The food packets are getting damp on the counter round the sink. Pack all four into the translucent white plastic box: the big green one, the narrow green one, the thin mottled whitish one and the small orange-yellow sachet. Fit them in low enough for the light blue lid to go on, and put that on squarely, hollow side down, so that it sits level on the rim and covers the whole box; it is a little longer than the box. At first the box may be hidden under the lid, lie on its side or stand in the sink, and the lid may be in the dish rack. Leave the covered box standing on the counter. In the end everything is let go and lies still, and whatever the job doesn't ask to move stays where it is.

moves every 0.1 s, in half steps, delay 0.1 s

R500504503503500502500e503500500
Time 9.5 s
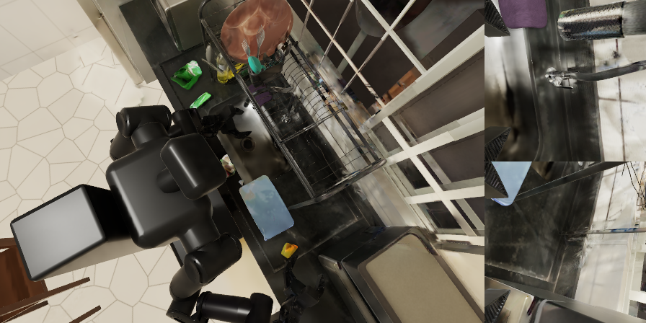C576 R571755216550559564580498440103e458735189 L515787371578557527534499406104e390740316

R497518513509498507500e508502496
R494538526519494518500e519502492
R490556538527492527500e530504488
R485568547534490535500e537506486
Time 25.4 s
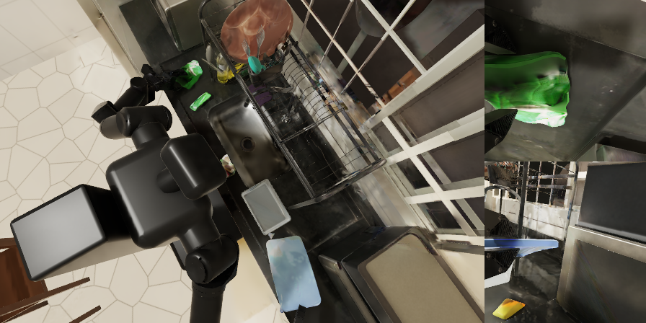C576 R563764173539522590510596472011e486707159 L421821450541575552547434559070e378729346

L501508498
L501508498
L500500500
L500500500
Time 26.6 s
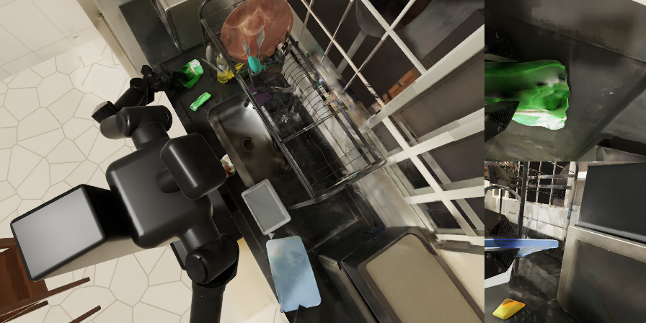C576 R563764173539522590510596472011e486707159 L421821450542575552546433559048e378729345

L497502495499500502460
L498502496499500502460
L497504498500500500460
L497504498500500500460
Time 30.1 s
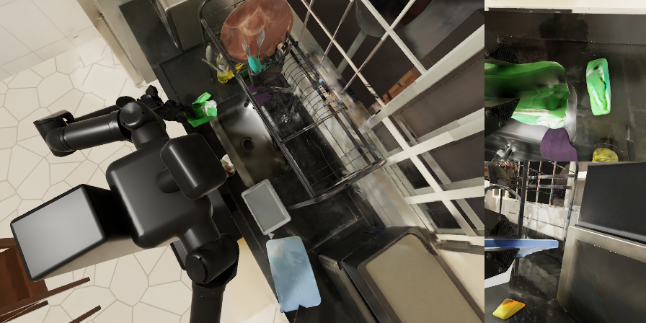C576 R563764173539522590510596472011e486707159 L442790376552584515568449553043e355692317

L494502485
L497502495
L497502495
L497502495
L497502495
L497502498
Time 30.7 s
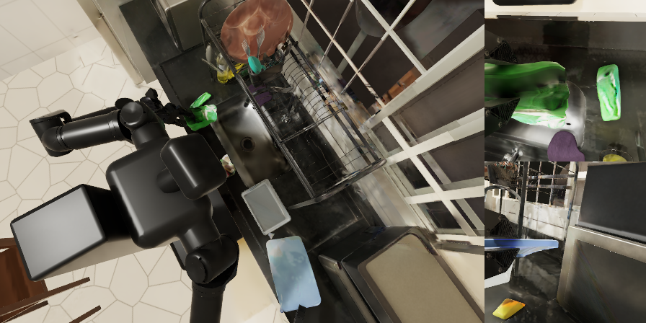C576 R563764173539522590510596472011e486707159 L442790374552584514568449553043e355689316

L505504494498500499490e500504500
L519510482495502496490e503518500
L543518468492506494490e507538501
L570522451487510490490e513558503
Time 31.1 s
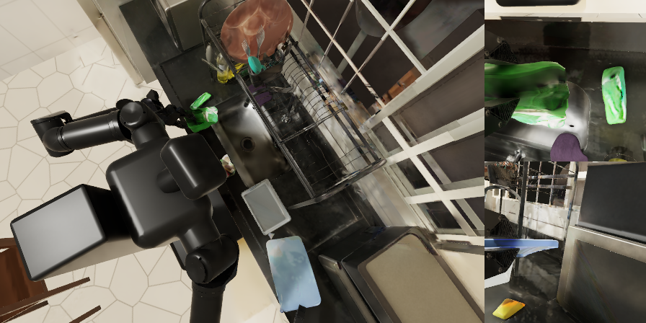C576 R563764173539522590510596472011e486707159 L445792370553584511569450553043e356693316

L594522434486514486490e521574506
L616520419484520482490e528588510
L636514404482526481490e540598514
L652502393483532479490e551606520
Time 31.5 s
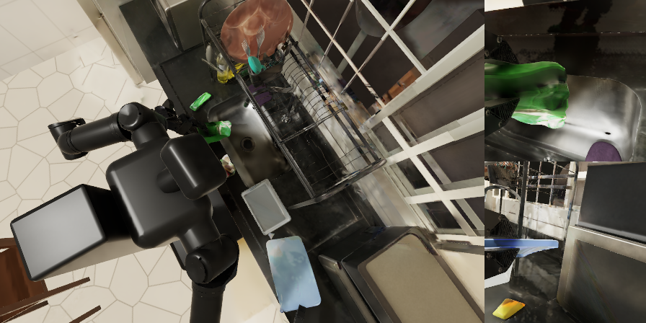C576 R563764173539522590510596472011e486707159 L464797354561579493571450550042e361708317

L662488381486538479490e562610524
L662476371489544478490e575610532
L659462366493550477490e587606536
L647452364499554476490e597598542
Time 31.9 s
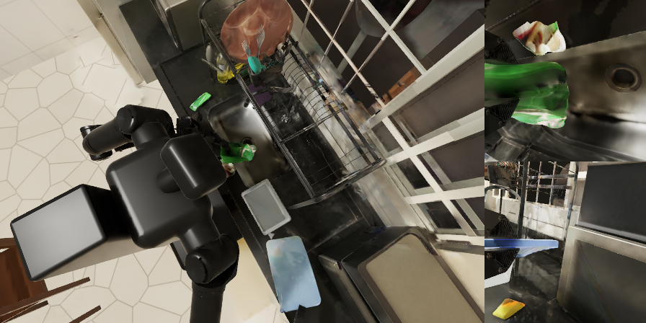C576 R563764173539522590510596472011e486707159 L493795327564570467577445532042e374727322

L631446364505556478490e605588548
L610444368513560480490e612578551
L592446379521562481490e616566554
L572454394525560482490e617552555
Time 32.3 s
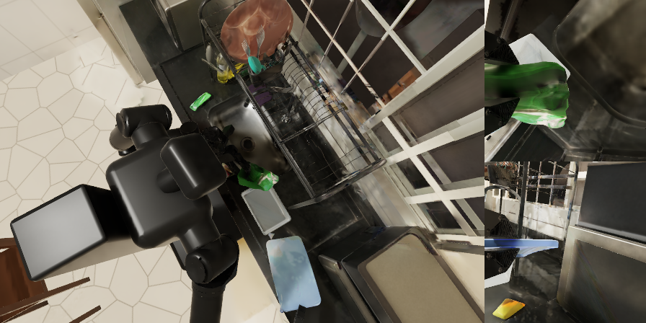C576 R563764173539522590510596472011e486707159 L513786300553566447576435495042e394742331

L554464410529556482490e614538556
L539474429535552485490e610526555
L528484448538548487490e604516552
L522492466538544487490e596506546
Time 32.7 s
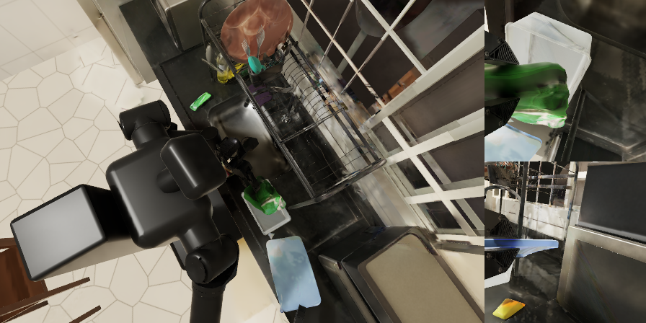C576 R563764173539522590510596472011e486707159 L520782284539575446561435454041e414748340

L519498482536538487490e584500542
L515502494533530491490e571494536
L513504503529522492490e557492531
L509502505521516493490e542492524
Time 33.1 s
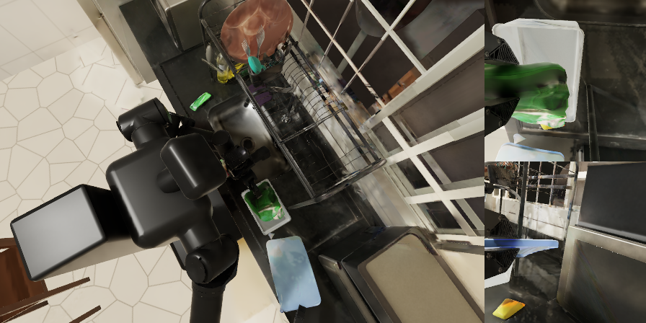C576 R563764173539522590510596472011e486707159 L522783282533584457544446429041e428749347

L508500506514510496490e526494516
L506500505507504498490e512498507
L503500502
hold
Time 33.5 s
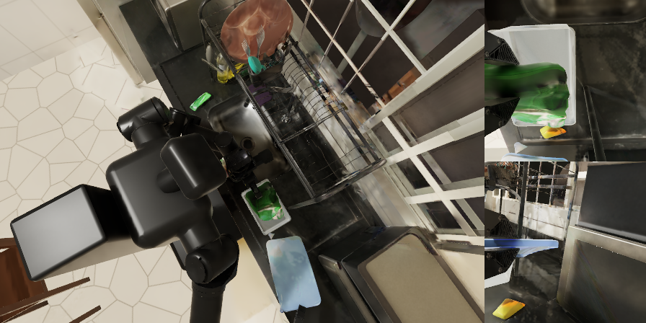C576 R563764173539522590510596472011e486707159 L522783282532586460540449424041e432748349

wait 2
L504520498502498501490
L507542495503496502490
L506562489503494505490
L506572487502494507462e508500496
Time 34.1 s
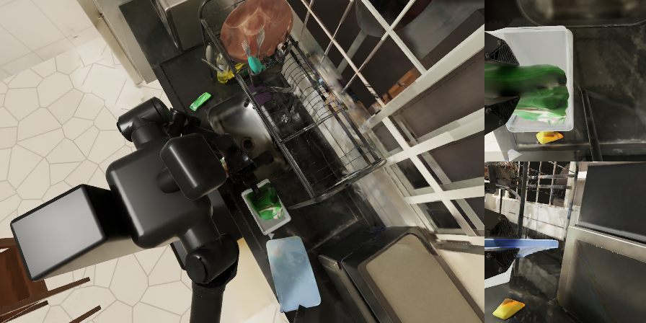C576 R563764173539522590510596472011e486707159 L524790282533587463542451424039e432748348

L503566487502494507462e512500502
L504558495502496507462
L507552495501498506490
L507546495498498506490
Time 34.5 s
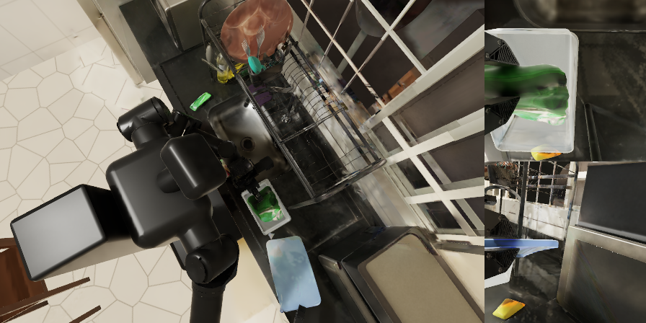C576 R563764173539522590510596472011e486707159 L525803280530589464547454425039e434748347

L505540494498500506490
L504538495498500506490
L504536495496500505490
L504522495e515496507
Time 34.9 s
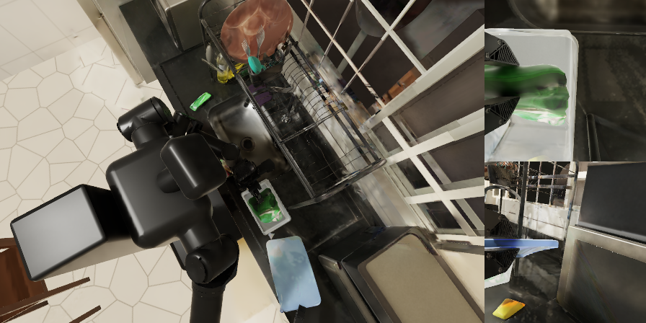C576 R563764173539522590510596472011e486707159 L526810278527588462548453426039e436748346

L500512500e513496510
L503504500503500502515
L504504498503498502516
L504506501509498507519
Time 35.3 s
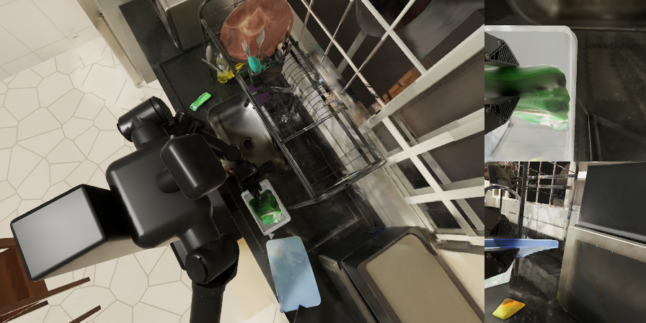C576 R563764173539522590510596472011e486707159 L526811277526589462549454426047e439748346

L499508504515500510511
L500506503517500511511
L503504502517500508508e538494497
L502496501513500506508e533492506
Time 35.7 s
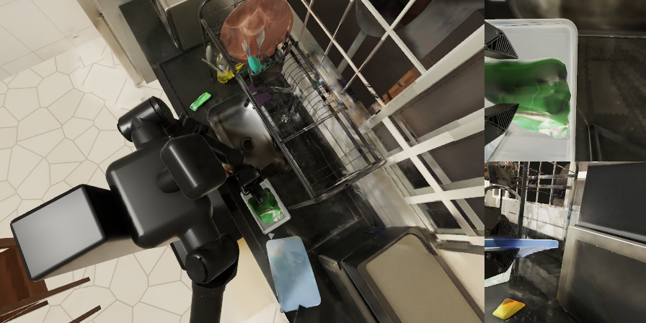C576 R563764173539522590510596472011e486707159 L526812278519594472552466422061e443748344

L498490506513500503505
L493476505508500499500
L490466503
L483446505493500492509e483492543
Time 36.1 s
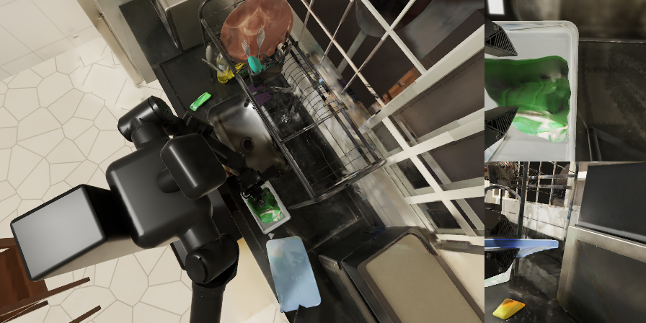C576 R563764173539522590510596472011e486707159 L525808279519596478551471419065e444747347

L475430508487498487508e468488559
L469414519482500483517
L466404517478502483513
L478444515487500490510
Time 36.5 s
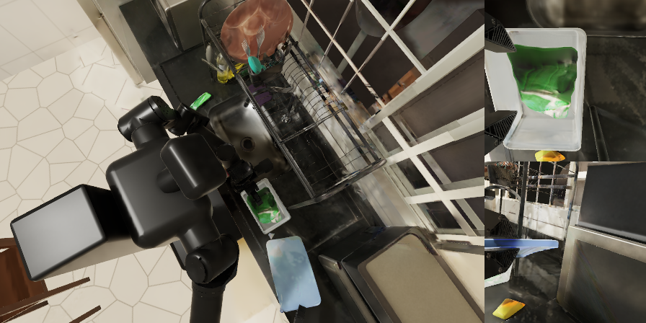C576 R563764173539522590510596472011e486707159 L520790280529589466547455424080e438745355

L490486510
L496502502
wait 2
L494506508501506498500
L489512514504512495500
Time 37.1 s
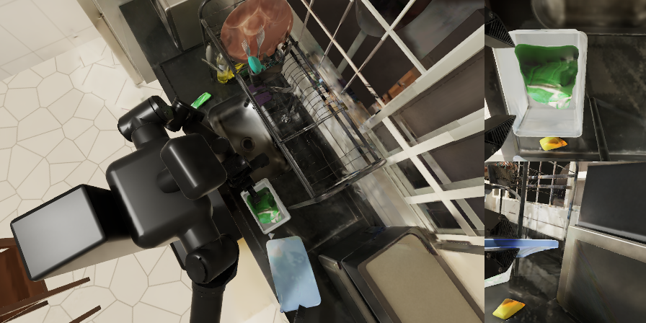C576 R563764173539522590510596472011e486707159 L518789280530588464545453424083e434744359

L483520527508522486500
L478524534511530483500
L472528542514534483500
L476526542512532482500
